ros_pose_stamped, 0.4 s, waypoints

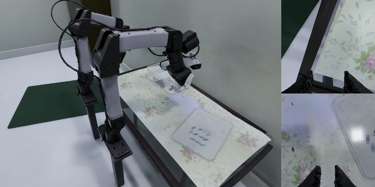R 349 -218 209, 37 -1 -93, -15 -99 -4, 17. L 273 299 126, 0 0 -100, 34 -94 0, 36. Camera -153 -679 631, 42 69 -59, 85 -52 0
right_pose: {position: {x: 0.3487, y: -0.2181, z: 0.2094}, orientation: {x: -0.979, y: 0.076, z: -0.190, w: 0.008}}
right_gripper: {position: 0.0174}
left_pose: {position: {x: 0.2735, y: 0.2989, z: 0.1257}, orientation: {x: 0.985, y: 0.173, z: -0.001, w: 0.001}}
left_gripper: {position: 0.0358}

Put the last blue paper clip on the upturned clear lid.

right_pose: {position: {x: 0.3510, y: -0.1894, z: 0.2463}, orientation: {x: -0.971, y: -0.003, z: -0.240, w: 0.000}}
right_gripper: {position: 0.0180}
left_pose: {position: {x: 0.2734, y: 0.2988, z: 0.1258}, orientation: {x: 0.985, y: 0.173, z: -0.002, w: 0.001}}
left_gripper: {position: 0.0355}
